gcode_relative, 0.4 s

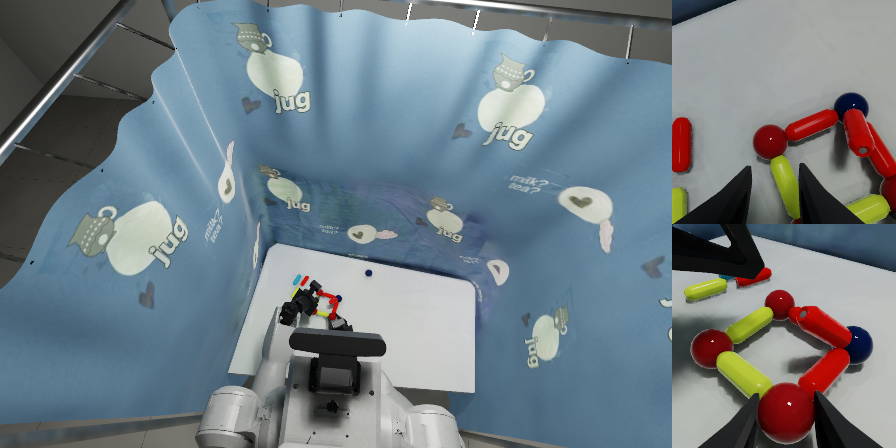R 368 20 32, 82 47 -33, 50 -87 0, 34. L 439 102 79, 57 -39 -73, -59 -81 -2, 30. Camera 53 12 1400, 49 2 -87, 9 -100 2

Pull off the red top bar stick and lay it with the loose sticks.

T1 G91 G1 X0.0 Y0.0 Z0.0 A0.0 B0.0 C0.0 S27.0
T2 G91 G1 X-10.5 Y-24.2 Z0.0 A0.0 B0.1 C-2.9 S31.4
